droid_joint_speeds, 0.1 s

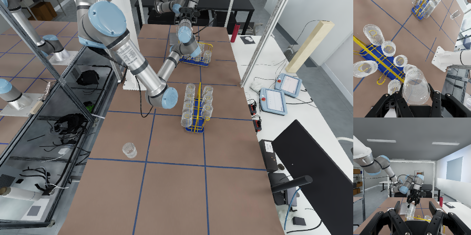R joints 44 -43 98 -3 119 32, 418 62 552, 2 100 -4, 100 -2 1, 88. L joints -66 -109 -122 -52 -154 35, 419 364 323, -29 -27 -92, -81 -45 38, 71. Camera 403 -1122 1004, -2 57 -82, 100 5 1

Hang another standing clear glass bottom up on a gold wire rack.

[0.00, 0.00, 0.00, 0.00, 0.00, 0.00, 0.00, -0.03, 0.00, 0.05, -0.30, 0.55, 0.37, 0.54]
